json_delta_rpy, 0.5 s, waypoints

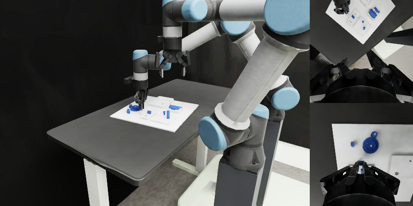R 584 151 53, 0 0 -100, 14 -99 0, 12. L 326 254 288, -4 1 -100, -67 -74 2, 85. Camera -154 1055 527, 54 -76 -37, -81 -58 0

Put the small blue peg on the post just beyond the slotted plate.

{"right": {"position": {"x": -1.9, "y": 5.4, "z": -2.5}, "rotation": {"roll": 0.0, "pitch": 0.1, "yaw": 0.0}, "grip": 0.00}, "left": {"position": {"x": 0.0, "y": 0.0, "z": -0.1}}}
